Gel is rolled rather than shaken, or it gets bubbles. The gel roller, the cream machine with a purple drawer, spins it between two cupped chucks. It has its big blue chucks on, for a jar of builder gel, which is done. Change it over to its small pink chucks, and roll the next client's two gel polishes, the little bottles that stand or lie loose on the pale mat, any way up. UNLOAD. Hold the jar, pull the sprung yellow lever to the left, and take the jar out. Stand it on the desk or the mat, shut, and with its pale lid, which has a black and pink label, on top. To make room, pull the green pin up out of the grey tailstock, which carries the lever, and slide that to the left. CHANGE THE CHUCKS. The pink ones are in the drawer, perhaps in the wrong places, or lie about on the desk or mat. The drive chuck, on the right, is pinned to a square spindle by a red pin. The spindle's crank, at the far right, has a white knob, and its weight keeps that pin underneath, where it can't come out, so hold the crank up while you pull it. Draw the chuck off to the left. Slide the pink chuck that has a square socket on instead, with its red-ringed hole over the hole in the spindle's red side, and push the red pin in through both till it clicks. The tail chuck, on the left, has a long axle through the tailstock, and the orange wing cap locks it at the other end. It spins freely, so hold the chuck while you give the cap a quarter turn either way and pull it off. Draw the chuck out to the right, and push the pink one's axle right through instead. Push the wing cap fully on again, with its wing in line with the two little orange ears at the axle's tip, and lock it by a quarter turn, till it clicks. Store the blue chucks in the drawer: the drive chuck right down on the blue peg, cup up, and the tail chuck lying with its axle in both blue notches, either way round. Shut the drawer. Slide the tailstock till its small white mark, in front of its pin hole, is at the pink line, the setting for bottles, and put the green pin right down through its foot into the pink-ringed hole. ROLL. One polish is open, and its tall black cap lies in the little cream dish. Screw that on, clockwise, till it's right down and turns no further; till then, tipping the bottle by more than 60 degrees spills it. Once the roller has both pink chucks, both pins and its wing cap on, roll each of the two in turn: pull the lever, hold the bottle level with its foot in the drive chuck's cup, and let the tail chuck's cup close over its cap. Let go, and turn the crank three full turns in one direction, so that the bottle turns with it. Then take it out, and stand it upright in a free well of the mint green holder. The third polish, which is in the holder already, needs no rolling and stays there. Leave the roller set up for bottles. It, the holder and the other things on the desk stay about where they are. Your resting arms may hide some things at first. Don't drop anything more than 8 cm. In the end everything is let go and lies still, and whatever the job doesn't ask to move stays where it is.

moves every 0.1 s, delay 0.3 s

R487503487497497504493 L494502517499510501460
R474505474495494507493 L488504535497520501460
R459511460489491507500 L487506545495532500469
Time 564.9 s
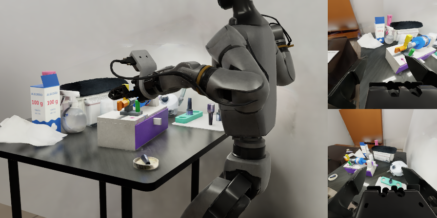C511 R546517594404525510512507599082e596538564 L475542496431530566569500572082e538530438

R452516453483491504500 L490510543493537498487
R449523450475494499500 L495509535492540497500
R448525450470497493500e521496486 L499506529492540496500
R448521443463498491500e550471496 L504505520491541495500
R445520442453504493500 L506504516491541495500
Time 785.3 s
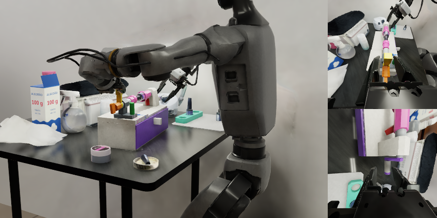C511 R499561582440579491422444528035e572518588 L470544519525545586596501471029e496516454

R483459459488501489500
R482468454489502485500
R481484450495504481500
R481496451501506479500
R479512455512509479500
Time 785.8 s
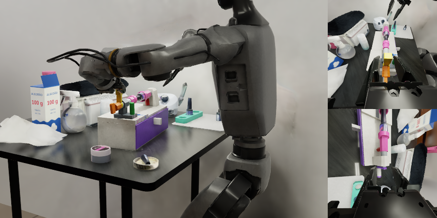C511 R494542570446582481418454532035e561513587 L470544519525545586596501471029e496516454

R477522461521511480500
R483526475523512484500
R487523490521512489500
R493514502512509495500
R496504506506505499500
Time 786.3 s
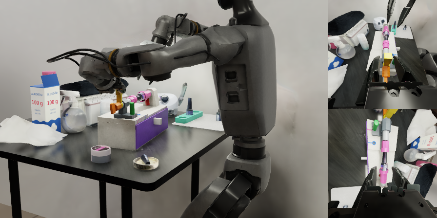C511 R484544544470595497408472529035e532506575 L470544519525545586596501471029e496516454

R497498507503503501500
R497498504502501501500
R497498503
R497497502
R498498502
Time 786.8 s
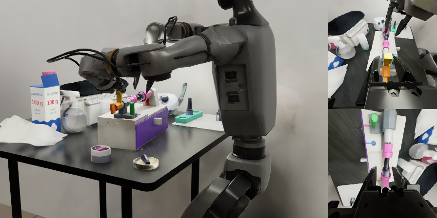C511 R483548544475597508409474533035e525504567 L470544519525545586596501471029e496516454

R499498501
hold
hold
hold
hold
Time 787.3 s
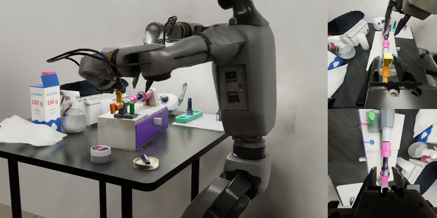C511 R483547544475596509410473533035e525505566 L470544519525545586596501471029e496516454

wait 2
R498506501 L501498499500500500493
R495513501 L502496499500500500493
R492520502 L502496499
R492524503 L501498500
R493520503
R494515502
R496508500
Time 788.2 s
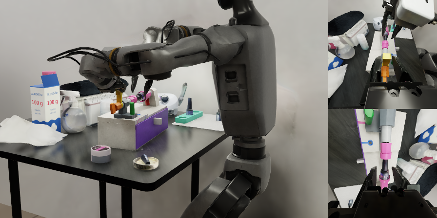C511 R480553545475596509410473533035e524507566 L471543519526546585596500471023e496515454

R499505500
R500503499
R501503499
R501503499500500500465
R501503499500500500465
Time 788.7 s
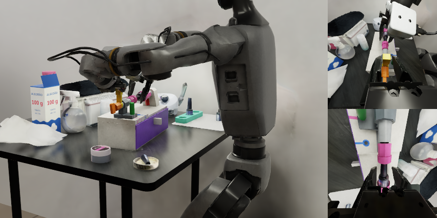C511 R479556546474596509410473533035e524510565 L471543519526545585596501471023e496515454

R501502500500500500480
R500501500500500500486
R500501500500500500486
R500500500500501500486
hold
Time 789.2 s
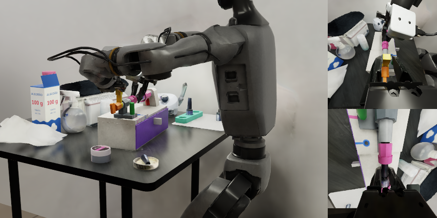C511 R479557546474596509410473533015e524511565 L471543519526545585596501471023e496515454

hold
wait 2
L500500500500500500485
L500500500500500500485
L500500500500500500492
L500500500500500500492
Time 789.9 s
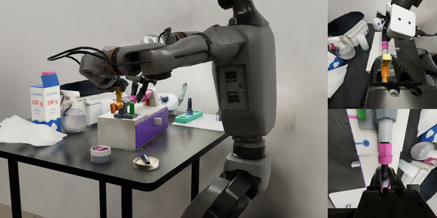C511 R479557546474596509410473534015e524511565 L471543519525545586596501471016e496515454

L500500500500500500492
L499501496
L497502493
L496503489
L495504486
L494505485
L494506484
L495506486
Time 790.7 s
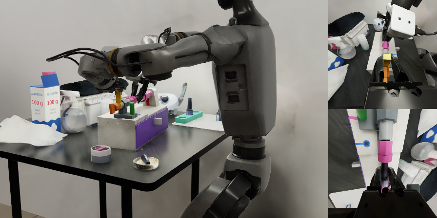C511 R479557545474596509410473534015e524511565 L470543517526544586596502471016e497516454

L495507488
L497507491
L497507492
L498507494497499500490
L498507494497499500490
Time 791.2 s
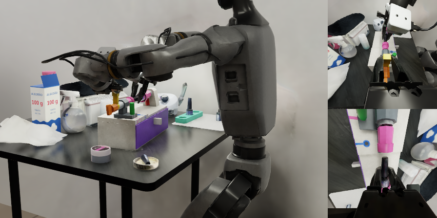C511 R479557545474596509410473534015e524511565 L469543514527543586595502469016e497516454

L498506494497499499490
L498506494497499499490
L498506494497498499490
L498506495497498499490
L498506495497499499490
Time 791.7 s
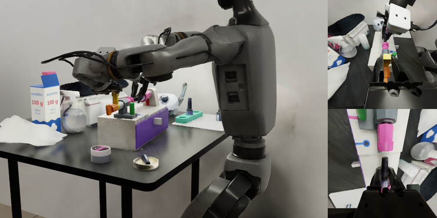C511 R479557545474596509410473534015e524511565 L469543513527542586595503469016e497516454

L498507495497499499490
L498506495497498499490
L498506494497498500490
L498506494497498500490
L498506494496498500490
L498506494496498499490
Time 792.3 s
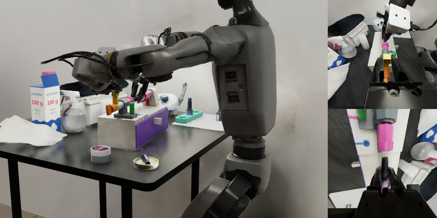C511 R479557545474596509410473534015e524511565 L469543514527542587595502469016e497516454

R499500497 L498506494496499499490
R498500494 L498506493497499499490
R497500493 L498506493497498499490
R497500494 L498506494497498500490
R498500497 L498506494497498500490
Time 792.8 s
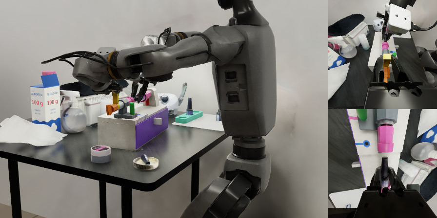C511 R479557545474596509410473534015e524511565 L469543514527542587595502469016e497516454

L498507494496499500490
L498506494497499499490
L498506494497499499490
L498506494497499499490
L498506495497498499490
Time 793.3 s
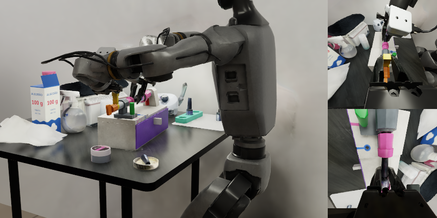C511 R478557543475596509410473534015e523511563 L469543514527542587595502469016e497516454

L498506495497498500490
L498506495497498500490
R502493499 L498506494496499499490
R504486499 L498506494496499499490
R507479498 L498507494496498499490
R509476496 L498506494497498500490
